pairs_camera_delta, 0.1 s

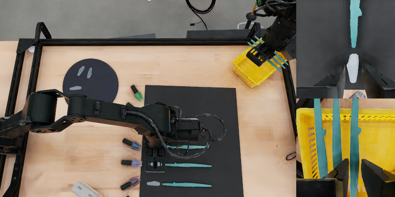R 376 -140 928, 3 40 92, -76 61 -24, 13. L 19 144 879, -1 38 93, -3 93 -38, 17. Camera 887, -2 -37 -93

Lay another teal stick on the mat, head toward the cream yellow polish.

R: position x=+0 y=+1 z=+1 grip=-10 | L: position x=+1 y=-4 z=-10 grip=+2
